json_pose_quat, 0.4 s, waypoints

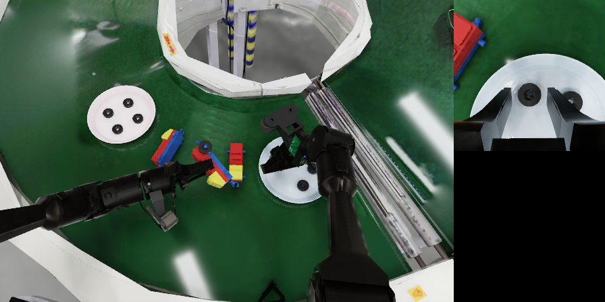R 511 -143 39, 28 30 -91, 72 -69 -1, 37. L 402 -4 129, 59 -80 -14, -8 -23 97, 31. Camera 168 -115 748, 41 13 -90, 27 -96 -1
{"right": {"position": [0.511, -0.143, 0.039], "rotation": [0.086, -0.899, -0.384, -0.190], "gripper": 0.037}, "left": {"position": [0.402, -0.004, 0.129], "rotation": [0.599, 0.738, 0.162, 0.266], "gripper": 0.031}}

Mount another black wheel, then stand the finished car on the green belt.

{"right": {"position": [0.512, -0.143, 0.028], "rotation": [0.085, -0.898, -0.388, -0.189]}, "left": {"gripper": 0.000}}
